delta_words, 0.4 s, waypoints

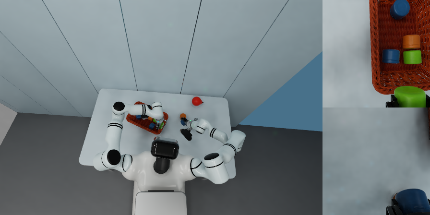R 209 1245 516, -16 87 46, -66 -44 61, 51. L 11 1164 458, 6 99 11, 45 -13 88, 51. Camera 1336, 2 89 46, 100 -2 0

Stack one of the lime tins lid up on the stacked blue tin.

R right 16 down 1 away 33 tipaway 8 ccw 12 tipright 10 close 41 L right 50 down 38 near 35 tipaway 2 cw 1 tipright 1 close 41
